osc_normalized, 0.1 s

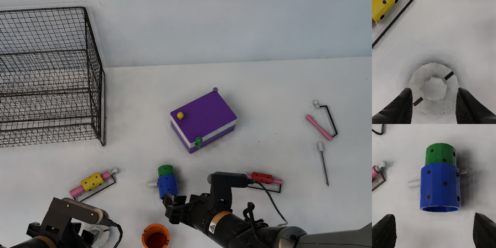R 236 -10 67, 57 50 -65, 10 -83 -55, 60. L 179 182 75, 42 -25 -88, -43 -90 5, 32. Camera 10 -6 783, 49 -3 -87, -6 -100 0

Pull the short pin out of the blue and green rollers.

[0.000, 0.000, 0.000, 0.000, 0.000, 0.000, -0.18, 0.011, -0.011, 0.006, -0.036, 0.040, 0.080, 0.36]
